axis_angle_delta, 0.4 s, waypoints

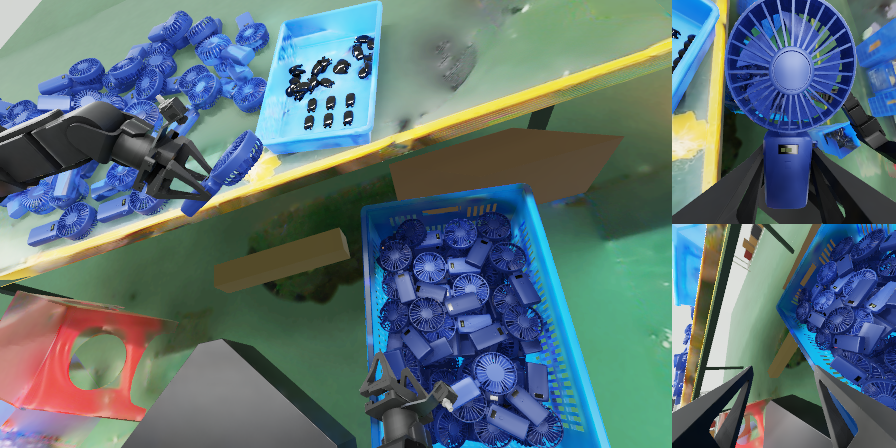R 440 -308 -129, 63 61 -47, 4 -63 -78, 71. L 507 41 158, 16 -66 -73, -66 -62 41, 47. Camera 454 -407 561, 21 46 -86, 56 -78 -28

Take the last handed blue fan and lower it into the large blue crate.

right position: -1.2 7.2 8.4; rotation: 0.80 -0.53 0.29 29.4; gripper: 7.2
left position: -1.6 -11.3 -0.8; rotation: -1.00 -0.02 0.00 20.5; gripper: 0.4
